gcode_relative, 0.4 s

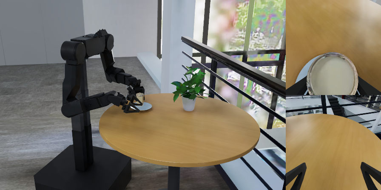R 440 -217 156, 93 18 -34, 19 -98 0, 99. L 323 105 75, 60 -59 -54, -70 -72 1, 52. Camera 999 -1660 797, -33 88 -34, 94 35 0

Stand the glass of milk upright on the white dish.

T1 G91 G1 X0.0 Y0.0 Z0.0 A0.0 B0.0 C0.0 S100.0
T2 G91 G1 X0.3 Y0.6 Z-0.6 A0.0 B0.0 C0.0 S40.9
